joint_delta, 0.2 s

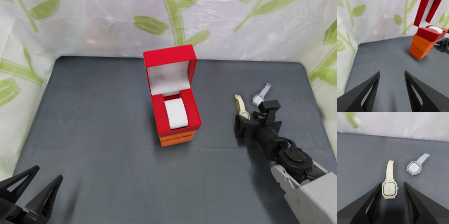R joints 2 -36 24 91 -41 -18 -15, 588 -288 18, 82 8 -56, 10 -99 0, 55. L joints -34 50 -9 -126 38 11 -11, 412 233 169, 85 -35 -40, -38 -93 0, 57. Torso joints -240. Base. Camera 389 -18 552, 38 -2 -92, -3 -100 1

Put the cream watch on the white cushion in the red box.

R500500501500500500501501 L500500500500500500500501 B500500500
